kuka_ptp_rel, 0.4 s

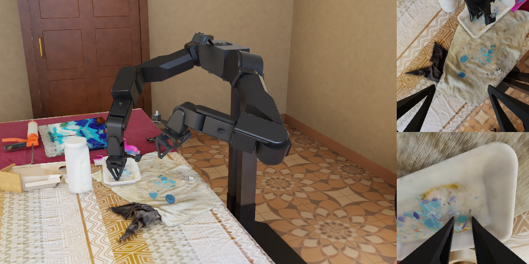R joints -72 2 110 -58 13 63 -6, 575 -8 19, 0 0 -100, 43 90 0, 33. L joints 14 -58 -20 124 65 -9 -81, 432 251 213, 26 -30 -92, -76 -65 0, 99. Torso joints 37. Base. Camera 853 1620 805, -34 -87 -34, -93 36 0

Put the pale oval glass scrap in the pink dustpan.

R: PTP_REL {A1 -0.16, A2 -0.03, A3 0.01, A4 -0.32, A5 0.05, A6 0.36, A7 -0.02}
R: GRIP(28.1)
